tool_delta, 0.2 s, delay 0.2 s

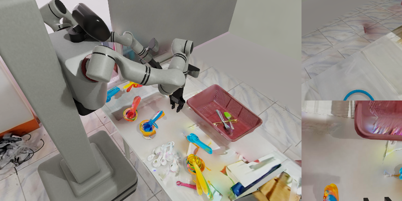R 129 831 719, -4 98 -20, 65 -13 -75, 28. L 78 900 1082, 64 77 -1, -1 0 -100, 21. Camera 966, 0 73 68, 100 0 0

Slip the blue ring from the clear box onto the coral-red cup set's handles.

R500500500500500500501 L498507531500500501499
